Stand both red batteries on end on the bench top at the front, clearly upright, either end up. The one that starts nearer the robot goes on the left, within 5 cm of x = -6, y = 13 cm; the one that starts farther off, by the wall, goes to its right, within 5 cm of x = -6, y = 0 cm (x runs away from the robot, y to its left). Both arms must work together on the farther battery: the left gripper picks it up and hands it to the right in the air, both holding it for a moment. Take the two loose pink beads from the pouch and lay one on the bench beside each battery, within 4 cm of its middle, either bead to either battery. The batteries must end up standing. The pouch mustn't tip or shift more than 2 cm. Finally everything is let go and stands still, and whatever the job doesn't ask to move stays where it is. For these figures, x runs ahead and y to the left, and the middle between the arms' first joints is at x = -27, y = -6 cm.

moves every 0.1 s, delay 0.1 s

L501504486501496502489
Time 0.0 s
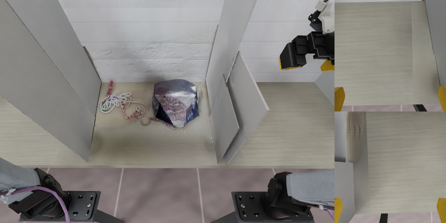C552 R589566339501590543600501497093 L378567342500589546600500501093

L501507471501492503489
L503504470502492504494
L502497466505489507485
L503499466507487508485
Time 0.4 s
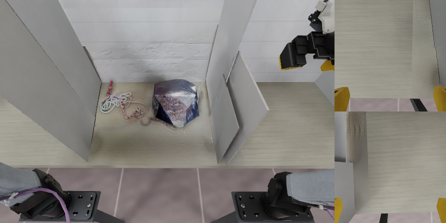C552 R589566339501590543600501497093 L380572335497590543600500506079

L505507460505485507492
L502503470505488506500
L505500473506488506489
L509501472506488506489
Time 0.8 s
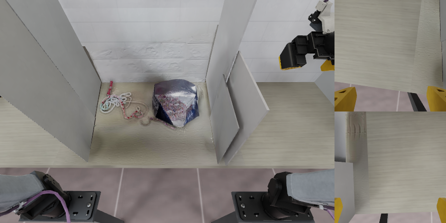C552 R589566339501590543600501497093 L383575323488588545598505517066

L515504465505486507494
L512499472505488506500
L514498472505488506495
L516500471505488505495
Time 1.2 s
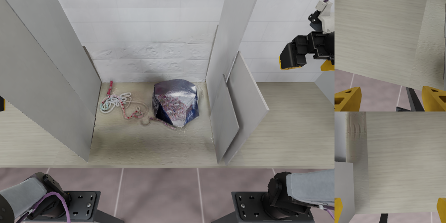C552 R589566340501590543600501497093 L388576314478585547596510526057

L521504465505486505500
L518500471504488504500
L520504470504489503495
L522509468504489502495
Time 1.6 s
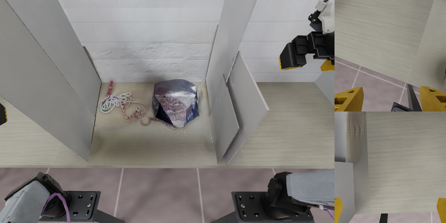C552 R589566340501590543600501497093 L394575305466579551592515537052

L526515463504488501500
L522511469503490501500
L525511471506494500493
L526516473508497498493
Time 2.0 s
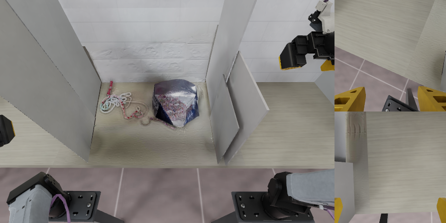C552 R589566340501590543600501497093 L401578297461575553589516543048

L528518472510498498500
L528512477511504495500
L525508485511508492500
L525504493509515490494
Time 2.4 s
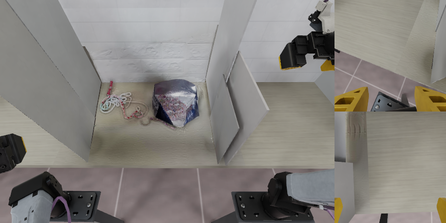C552 R589566340501590543600501497093 L411582291468568566593509536043

L523500496508516489494
L521497497507516489494
L522494497507517488500
L522492495506518488500
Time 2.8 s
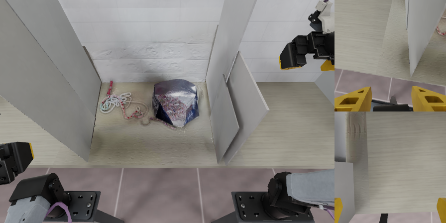C552 R589566340501590543600501497093 L418582291488567573599500516036

L522490495505518487500
L523487494504519486500
L524485494503519486500
L524484493501520486500
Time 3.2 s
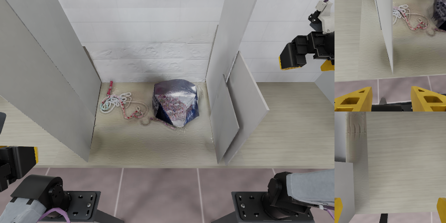C552 R589566340501590543600501497093 L425581291513566574599490492035

L524484494498520486500
L527482498495521487500
L530481502493520488500
L532481515494512490500
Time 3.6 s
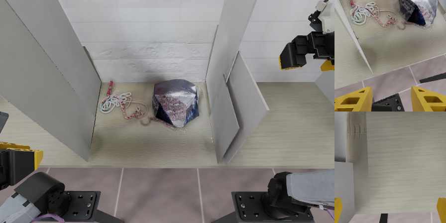C552 R589566340501590543600501497093 L432579288538566565592480467035

L534479526497506492500
L535478535500501493500
L529479528502502493500
L527482531505500494500
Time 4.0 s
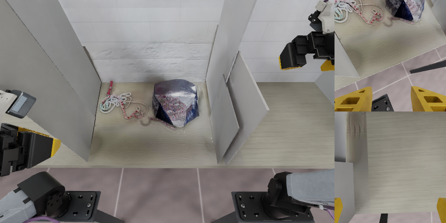C552 R589566340501590543600501497093 L443577295547572551587473459035

L522485538507492496500
L521488547507487498500
L518492540506489499500
L514495542506487499500
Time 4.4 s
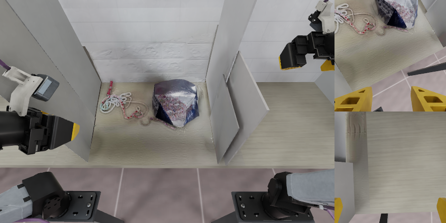C552 R589566340501590543600501497093 L449576303545571554588474460035

L512496545507486499500
L513499549507485500500
L510499542507487500500
L508500543507487500500
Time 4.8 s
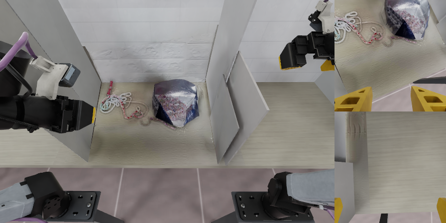C552 R589566340501590543600501497093 L453578314537572558592478469035

L506499545508485500500
L506501550508483501500
L506502541507486501500
L502502542507484501500
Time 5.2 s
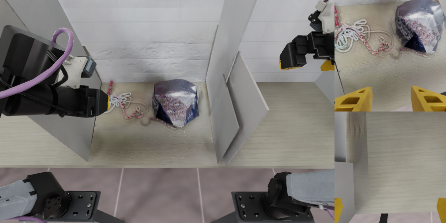C552 R589566340501590543600501497093 L456581326527573563596483479035

L500502544508482501500
L499502550508480502500
L498504552507478502500
L496502553508476502500
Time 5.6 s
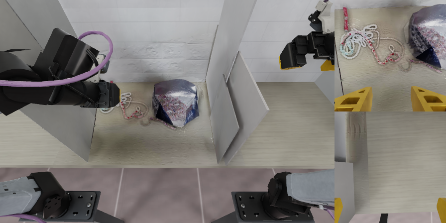C552 R589566340501590543600501497093 L457588337513575565599490492035

L495493547509478500500
L495489549510477500500
L493490551510474501500
L493490542509478500500
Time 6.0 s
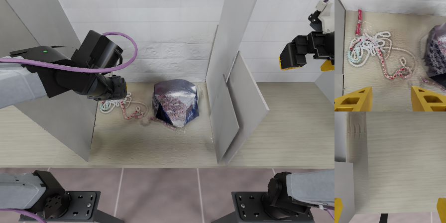C552 R589566340501590543600501497093 L457593349496575566599496510035

L490493541508476501500
L488493542508474502500
L487494547509471504500
L484499545507469506500
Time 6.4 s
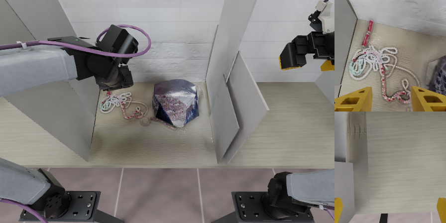C552 R589566340501590543600501497093 L457594362481572567595497530035

L479502539506468508500
L477502538507468509500
L475506535508469510500
L473509533508469512500
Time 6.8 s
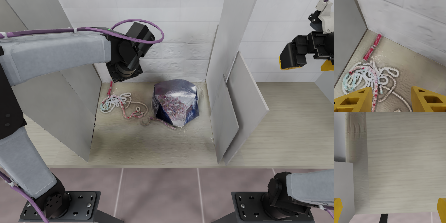C552 R589566340501590543600501497093 L456598377461568562584499554035

L472513532510470513500
L472515531511471515500
L474508517508479513500
L472512511505483514500
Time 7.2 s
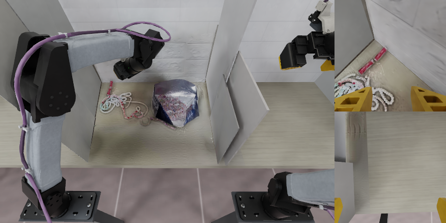C552 R589566340501590543600501497093 L452605390441560554567500574035

L469515507503485516500
L474510507502488514500
L473517503498490515500
L472517499495492515500
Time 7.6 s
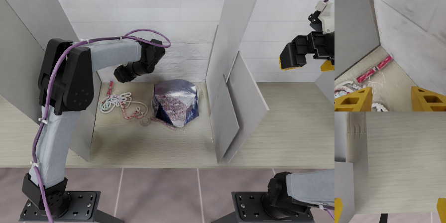C552 R589566340501590543600501497093 L447612393430553548558503582035

L477509499497494513500
L476510498496495513500
L477509497495496512500
L478511496494496512500
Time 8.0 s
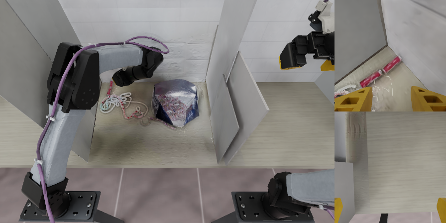C552 R589566340501590543600501497093 L443617393425550543554508584035

L479511496494496512500
L481510495494497511500
L483506495495497511500
L483504496495498510500
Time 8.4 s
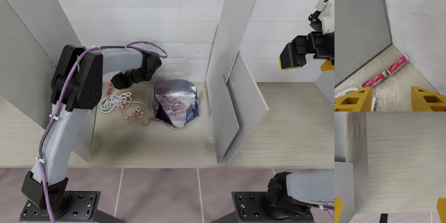C552 R589566340501590543600501497093 L440621393422548540552513585035

L482505496495498511500
L482506496495498511500
L482507495494498511500
L484507495494498510500
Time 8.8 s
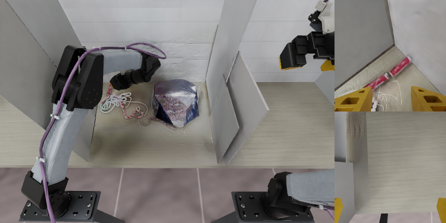C552 R589566340501590543600501497093 L438622393421547539550515585035

L486505495494498509500
L487502495495499509500
L488499495496499509500
L488498496497499508500
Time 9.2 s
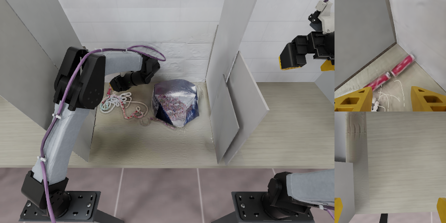C552 R589566340501590543600501497093 L437624393420547537550518585035

L488498496497499508500
L488498496496499508500
L488498496496499508500
L488498496496499508500
L488498496496499508500
L488498496496499508500
L490499496497499507500
L493500497497499505500
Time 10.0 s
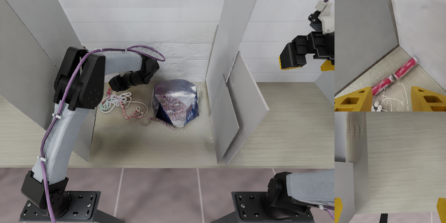C552 R589566340501590543600501497093 L436624392418544536549520585035

L497499498499500503500
L499498499
L500497500
L500498500
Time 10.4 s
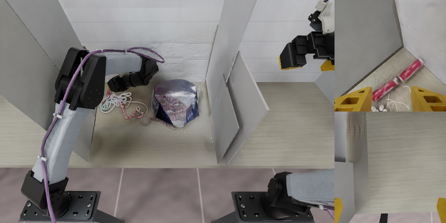C552 R589566340501590543600501497093 L434624392417543535548524585035

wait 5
L497499499
L494499498
L494499498
L492497499
L493493501
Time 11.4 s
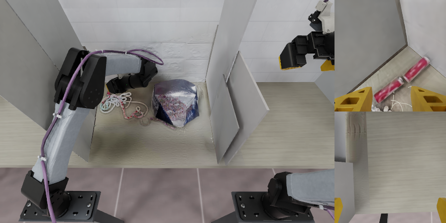C552 R589566340501590543600501497093 L433626390416542534547526584035

L494491502503500499500
L495487503504501498500
L495483503505501497500
L495483503505501497500
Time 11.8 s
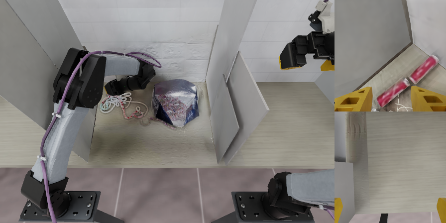C552 R589566340501590543600501497093 L430629389415541532546529584035

L495480504505501497500
L495479504506501497500
L495480503506501497500
L495480503506501497500
